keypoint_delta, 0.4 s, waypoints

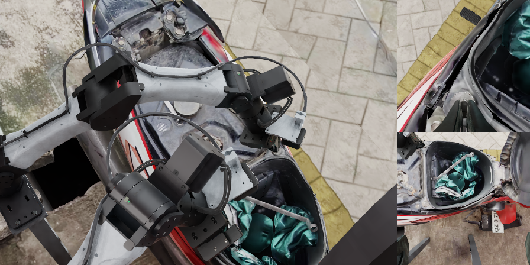R 26 922 318, 42 87 25, 52 -1 -85, 98. L 168 1243 578, 44 88 -20, -40 -1 -92, 7. Camera 1444, 0 90 44, 100 0 0

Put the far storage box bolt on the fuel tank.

R500500500498500504502500496 L500500464515504578484504567
